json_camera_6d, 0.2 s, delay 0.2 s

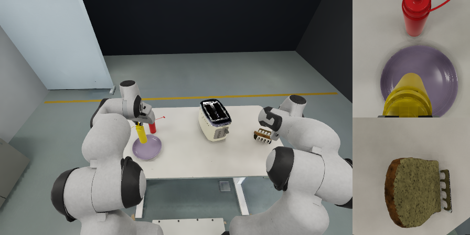R 586 73 988, 11 56 82, 49 -75 44, 78. L -216 35 957, 1 67 74, 97 17 -18, 14. Camera 961, -2 -68 -74
{"right": {"position": [0.586, 0.073, 0.988], "rotation": [-0.864, -0.359, 0.353, 0.493, -0.749, 0.443], "gripper": 0.078}, "left": {"position": [-0.216, 0.035, 0.957], "rotation": [0.248, -0.718, 0.650, 0.969, 0.173, -0.178], "gripper": 0.014}}

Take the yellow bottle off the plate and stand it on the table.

{"right": {"position": [0.586, 0.073, 0.988], "rotation": [-0.864, -0.359, 0.353, 0.492, -0.750, 0.443], "gripper": 0.078}, "left": {"position": [-0.258, -0.023, 1.003], "rotation": [0.392, -0.677, 0.623, 0.920, 0.272, -0.283], "gripper": 0.000}}
